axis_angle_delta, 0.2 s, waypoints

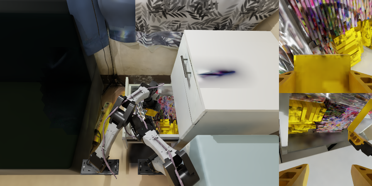R 225 -151 409, 55 -46 -70, 83 42 37, 50. L 368 -162 323, -14 -33 -93, -38 -85 36, 59. Camera -117 -44 1299, 54 -2 -84, 0 -100 2

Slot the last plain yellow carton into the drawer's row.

right position: 0.2 0.8 0.4; rotation: -0.22 -0.98 0.01 7.1; gripper: 5.2
left position: -0.6 0.9 4.1; rotation: -0.51 0.55 0.66 12.7; gripper: 4.7
